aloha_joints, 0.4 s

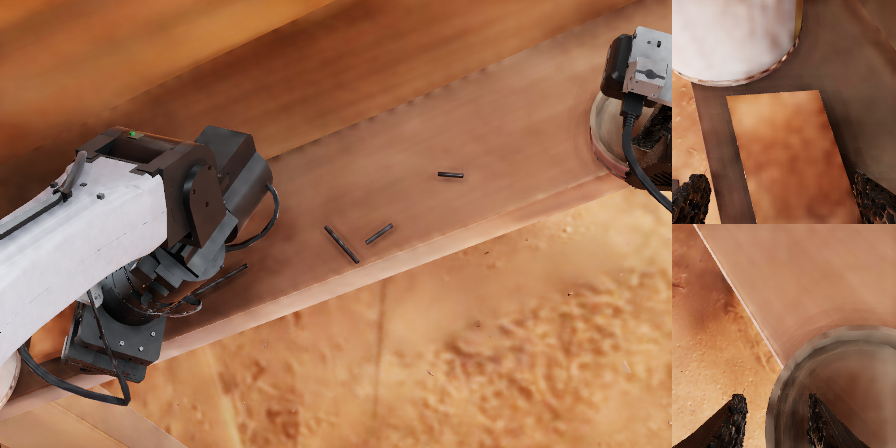R joints 27 118 62 3 -21 -25, 391 -170 10, 34 58 -75, 86 -50 0, 32. L joints -34 153 118 -73 -43 -113, 421 298 -31, 19 69 -70, 95 -30 -3, 73. Camera 1 5 710, 51 8 -86, -22 -95 -22
[-0.595, 2.663, 2.052, -1.274, -0.745, -1.978, 0.78, 0.479, 2.052, 1.087, 0.044, -0.373, -0.443, 0.34]

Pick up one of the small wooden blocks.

[-0.608, 2.630, 2.040, -1.262, -0.695, -1.975, 0.76, 0.478, 2.052, 1.080, 0.045, -0.374, -0.444, 0.33]
